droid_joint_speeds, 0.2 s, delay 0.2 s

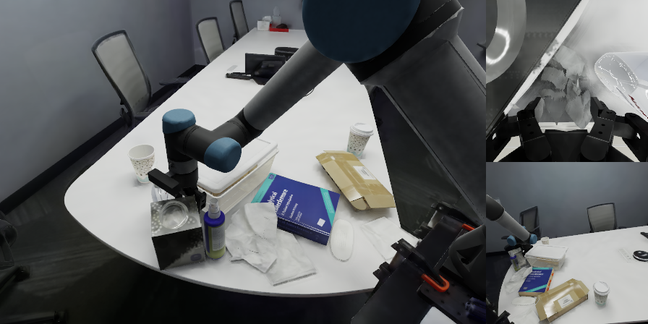R joints -163 -39 91 -143 -90 -88, 613 322 43, 3 1 -100, 97 24 3, 60. Camera 87 563 619, 62 -53 -59, -63 -77 3

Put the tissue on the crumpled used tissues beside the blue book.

[0.00, 0.00, 0.00, 0.00, 0.00, 0.00, 1.00]
